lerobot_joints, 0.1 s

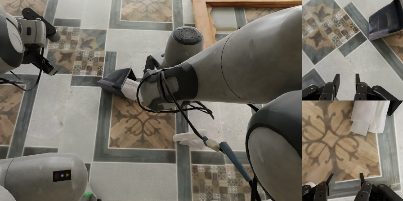R joints 24 6 6 -150 4 156 -66, 374 -20 81, -2 4 -100, 100 2 -1, 51. L joints 19 -28 6 -164 -11 143 62, 350 370 202, 18 -10 -98, -50 -87 0, 33. Camera 3 -2 862, 41 5 -91, 18 -98 3
{"right_j1.pos": 24.1, "right_j2.pos": 5.5, "right_j3.pos": 5.9, "right_j4.pos": -150.4, "right_j5.pos": 4.3, "right_j6.pos": 156.1, "right_j7.pos": -66.2, "right_grip.pos": 57, "left_j1.pos": 19.1, "left_j2.pos": -27.6, "left_j3.pos": 6.1, "left_j4.pos": -163.8, "left_j5.pos": -11.2, "left_j6.pos": 142.9, "left_j7.pos": 62.4, "left_grip.pos": 37}

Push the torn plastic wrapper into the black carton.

{"right_j1.pos": 19.5, "right_j2.pos": -5.1, "right_j3.pos": 2.0, "right_j4.pos": -164.9, "right_j5.pos": 8.3, "right_j6.pos": 159.5, "right_j7.pos": -92.3, "right_grip.pos": 47, "left_j1.pos": 19.1, "left_j2.pos": -27.6, "left_j3.pos": 6.1, "left_j4.pos": -163.8, "left_j5.pos": -11.2, "left_j6.pos": 142.9, "left_j7.pos": 62.4, "left_grip.pos": 36}
